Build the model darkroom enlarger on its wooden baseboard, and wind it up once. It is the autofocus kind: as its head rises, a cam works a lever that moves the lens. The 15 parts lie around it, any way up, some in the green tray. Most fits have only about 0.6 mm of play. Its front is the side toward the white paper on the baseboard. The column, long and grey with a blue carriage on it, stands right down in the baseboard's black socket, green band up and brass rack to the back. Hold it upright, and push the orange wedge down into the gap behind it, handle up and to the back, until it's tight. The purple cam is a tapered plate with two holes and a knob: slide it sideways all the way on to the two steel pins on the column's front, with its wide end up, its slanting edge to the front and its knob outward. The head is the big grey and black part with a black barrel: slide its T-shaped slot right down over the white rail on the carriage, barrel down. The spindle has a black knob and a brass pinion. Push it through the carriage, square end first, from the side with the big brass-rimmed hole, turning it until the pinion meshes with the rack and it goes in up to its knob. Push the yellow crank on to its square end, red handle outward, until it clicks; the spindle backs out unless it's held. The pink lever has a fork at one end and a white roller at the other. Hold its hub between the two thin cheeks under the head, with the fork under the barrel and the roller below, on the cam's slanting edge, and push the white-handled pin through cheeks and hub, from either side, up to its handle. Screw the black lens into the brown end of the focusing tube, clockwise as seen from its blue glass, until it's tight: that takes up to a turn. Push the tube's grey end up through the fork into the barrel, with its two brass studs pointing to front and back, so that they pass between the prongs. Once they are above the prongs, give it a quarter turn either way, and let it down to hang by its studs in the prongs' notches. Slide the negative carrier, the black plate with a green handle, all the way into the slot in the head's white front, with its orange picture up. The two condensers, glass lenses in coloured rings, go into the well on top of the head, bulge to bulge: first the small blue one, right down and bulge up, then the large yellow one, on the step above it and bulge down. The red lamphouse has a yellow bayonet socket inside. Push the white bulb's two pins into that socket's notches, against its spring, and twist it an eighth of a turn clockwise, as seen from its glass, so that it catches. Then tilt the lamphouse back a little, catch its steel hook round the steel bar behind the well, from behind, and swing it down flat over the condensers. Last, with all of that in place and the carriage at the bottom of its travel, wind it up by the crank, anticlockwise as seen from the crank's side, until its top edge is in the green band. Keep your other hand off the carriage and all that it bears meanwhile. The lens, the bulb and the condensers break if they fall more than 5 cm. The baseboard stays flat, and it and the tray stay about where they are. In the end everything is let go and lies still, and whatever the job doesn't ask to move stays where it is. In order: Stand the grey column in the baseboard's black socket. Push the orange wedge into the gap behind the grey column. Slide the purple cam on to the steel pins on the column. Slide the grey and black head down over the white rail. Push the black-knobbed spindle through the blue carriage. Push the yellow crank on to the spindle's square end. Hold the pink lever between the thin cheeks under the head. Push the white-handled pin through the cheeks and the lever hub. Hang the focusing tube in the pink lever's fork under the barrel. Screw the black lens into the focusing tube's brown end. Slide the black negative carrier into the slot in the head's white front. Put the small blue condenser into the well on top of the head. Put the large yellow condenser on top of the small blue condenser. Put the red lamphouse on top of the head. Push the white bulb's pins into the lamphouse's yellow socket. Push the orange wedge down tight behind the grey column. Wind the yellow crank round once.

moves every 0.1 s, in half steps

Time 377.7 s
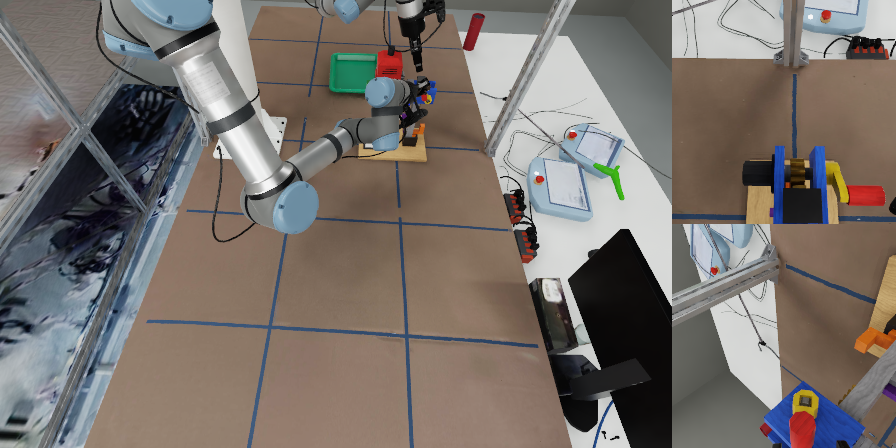C555 R570675505555550567430571505038 L570663526534594498494500400052

R469472453 L500486498
R478482466 L500490500
R487490477 L502492500
R494494485 L502496500
